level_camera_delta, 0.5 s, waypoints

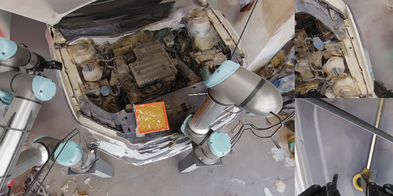R 504 1026 618, -4 98 19, -30 -19 94, 46. L -492 630 543, -5 88 47, -99 0 -10, 87. Camera 1046, 0 86 51, 100 0 0

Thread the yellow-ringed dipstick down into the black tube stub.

R500483513488507539501 L500500500
